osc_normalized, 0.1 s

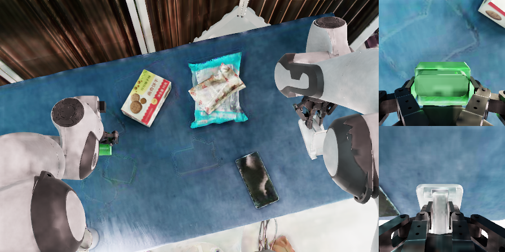R 459 -390 122, -50 -1 -86, 3 -100 -1, 19. L 537 228 78, 0 2 -100, -18 -98 -2, 64. Camera 252 17 1245, 23 -5 -97, -21 -98 0

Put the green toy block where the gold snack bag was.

[0.000, 0.000, 0.000, 0.000, 0.000, 0.000, 1.00, 0.062, 0.022, -0.024, 0.000, 0.000, 0.000, 0.43]
